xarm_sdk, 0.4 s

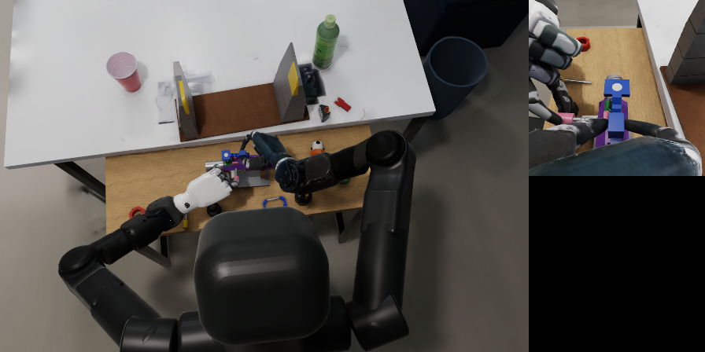R 453 17 125, 3 83 -56, 100 -3 2, 12, tips -19 99 155, -24 137 168, -25 101 110, -42 106 103, -57 111 98. L 388 38 88, 46 -63 -62, -8 -73 68, 13, tips 7 97 163, 3 128 176, 26 102 112, 42 102 104, 58 110 101. Camera 7 -12 1219, 32 -2 -95, -11 -99 -1
right.set_servo_cartesian([452.7, 16.6, 124.8, 178.1, -56.1, 90.0])
right.set_gripper_position(140)
right.move_thumb(-19.4, 99.1, 155.3)
right.move_index(-24.5, 137.0, 168.2)
right.move_middle(-24.8, 100.7, 109.6)
right.move_ring(-41.7, 105.6, 103.0)
right.move_little(-57.2, 111.3, 97.9)
left.set_servo_cartesian([388.3, 37.6, 87.9, 132.3, -22.6, 16.6])
left.set_gripper_position(148)
left.move_thumb(6.5, 97.3, 163.2)
left.move_index(3.3, 127.8, 175.9)
left.move_middle(25.9, 101.9, 112.2)
left.move_ring(42.1, 102.5, 103.6)
left.move_little(57.8, 109.6, 101.0)

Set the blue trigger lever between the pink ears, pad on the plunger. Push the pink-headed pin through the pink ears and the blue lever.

right.set_servo_cartesian([447.0, 17.7, 117.7, 177.7, -56.1, 91.4])
right.set_gripper_position(0)
right.move_thumb(-19.4, 99.0, 155.4)
left.set_servo_cartesian([388.2, 37.5, 87.9, 132.3, -22.6, 16.6])
left.set_gripper_position(0)
left.move_thumb(6.5, 97.2, 163.3)
